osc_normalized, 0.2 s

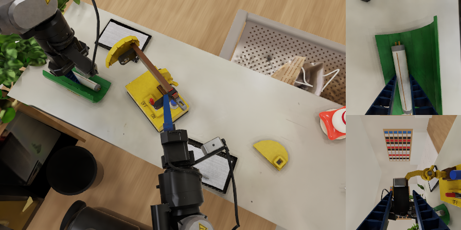R 407 -74 196, 88 48 1, 2 -2 -100, 38. L 446 229 23, -20 -22 -96, -95 27 13, 24. Camera 228 -157 758, 27 10 -96, 35 -94 0

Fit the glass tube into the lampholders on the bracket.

[0.000, 0.000, 0.000, 0.000, 0.000, 0.000, 0.22, -0.002, -0.001, 0.073, 0.000, 0.001, 0.014, 1.00]
